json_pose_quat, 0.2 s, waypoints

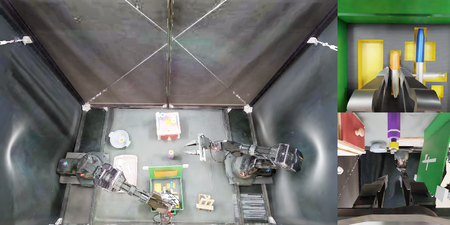R 79 -100 186, -2 97 -26, -100 -2 0, 24. L -142 20 39, 35 2 -94, 6 -100 0, 15. Camera -204 20 1248, 43 -2 -90, 0 -100 2
{"right": {"position": [0.079, -0.100, 0.186], "rotation": [0.426, -0.568, 0.554, 0.435], "gripper": 0.024}, "left": {"position": [-0.142, 0.020, 0.039], "rotation": [0.004, -0.984, -0.031, -0.176], "gripper": 0.015}}

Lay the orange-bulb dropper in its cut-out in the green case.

{"right": {"rotation": [0.426, -0.568, 0.555, 0.434]}, "left": {"position": [-0.134, 0.020, 0.043], "rotation": [0.006, -0.984, -0.032, -0.174], "gripper": 0.013}}
